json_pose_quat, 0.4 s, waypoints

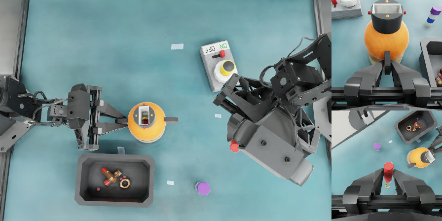R -102 -93 302, -36 31 -88, 57 82 5, 15. L -32 132 65, -2 -88 -48, -100 0 4, 10. Camera -151 35 781, 20 -2 -98, 0 -100 2
{"right": {"position": [-0.102, -0.093, 0.302], "rotation": [0.223, -0.287, -0.927, -0.098], "gripper": 0.015}, "left": {"position": [-0.032, 0.132, 0.065], "rotation": [0.374, 0.614, -0.601, 0.348], "gripper": 0.010}}

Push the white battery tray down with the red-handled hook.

{"right": {"position": [-0.123, -0.143, 0.282], "rotation": [0.121, -0.267, -0.953, -0.073], "gripper": 0.000}, "left": {"position": [-0.032, 0.132, 0.066], "rotation": [0.376, 0.614, -0.601, 0.347], "gripper": 0.000}}
